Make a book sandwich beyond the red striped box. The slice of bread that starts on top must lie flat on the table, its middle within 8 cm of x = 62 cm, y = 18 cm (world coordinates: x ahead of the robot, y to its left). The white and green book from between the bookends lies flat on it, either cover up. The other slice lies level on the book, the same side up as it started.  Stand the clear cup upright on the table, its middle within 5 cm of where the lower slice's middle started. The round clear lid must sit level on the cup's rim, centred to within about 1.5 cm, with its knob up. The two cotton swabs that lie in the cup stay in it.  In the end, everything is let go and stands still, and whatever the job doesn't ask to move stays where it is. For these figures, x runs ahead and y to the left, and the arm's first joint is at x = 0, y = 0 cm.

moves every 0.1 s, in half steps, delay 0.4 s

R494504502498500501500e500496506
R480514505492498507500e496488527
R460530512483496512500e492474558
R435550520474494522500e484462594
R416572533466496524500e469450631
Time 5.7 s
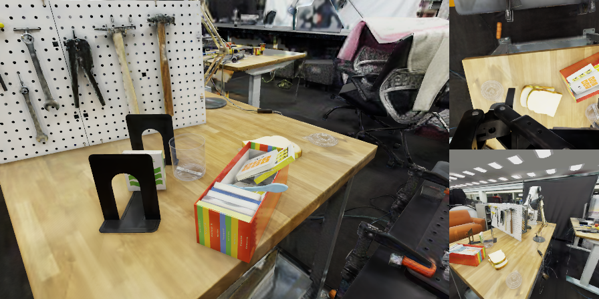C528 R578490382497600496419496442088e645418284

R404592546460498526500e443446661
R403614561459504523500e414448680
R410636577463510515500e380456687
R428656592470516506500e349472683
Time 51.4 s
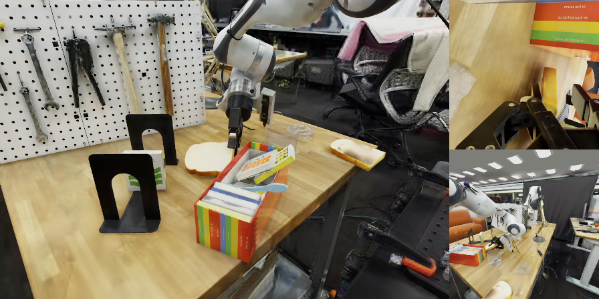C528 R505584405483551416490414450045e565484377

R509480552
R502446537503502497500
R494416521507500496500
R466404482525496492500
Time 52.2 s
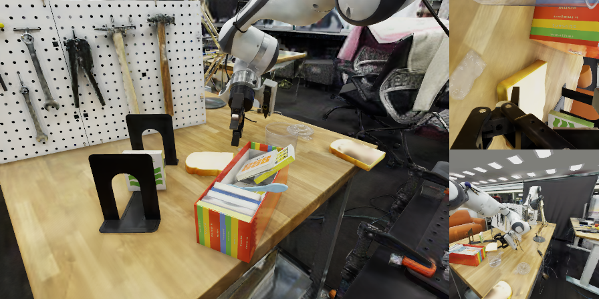C528 R505578413482552416493414449080e568485379

R411418365585484488484
R413420357587484489484
R407434371585486490479
R404446391582488491489
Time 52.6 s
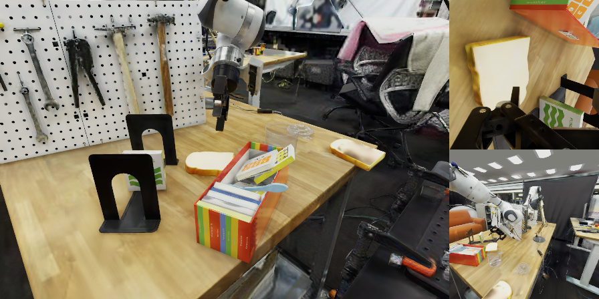C528 R493566409486569429493427432080e560467367

R404462423572490494492
R403474451564492495500
R425486479550494498500
R443490501537496498500
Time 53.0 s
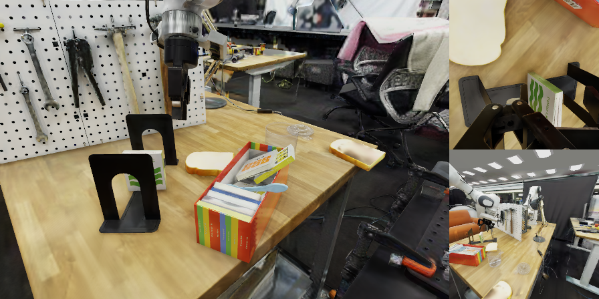C528 R472555389496593464499464407060e553445338

R466498518525498500500
R481500525517500500500
R489500525513502502500
R492498520511502501500
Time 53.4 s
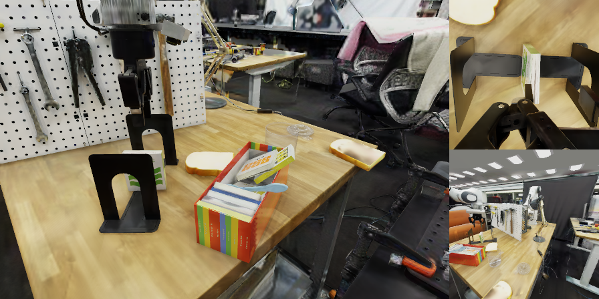C528 R457550377500600491504491400055e551442322

R489498512509500501500
R491498510509500501500
R492498507507500502500
R494500502
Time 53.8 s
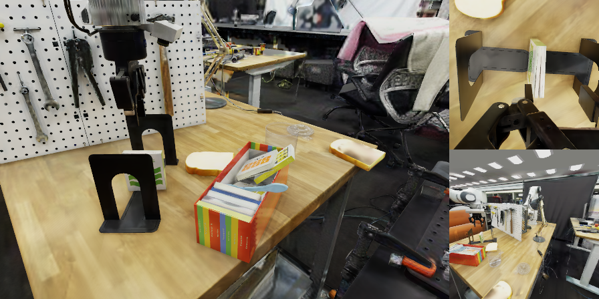C528 R455550378501600496504496400055e550444320

R497502497
R499502496
R501502496
hold
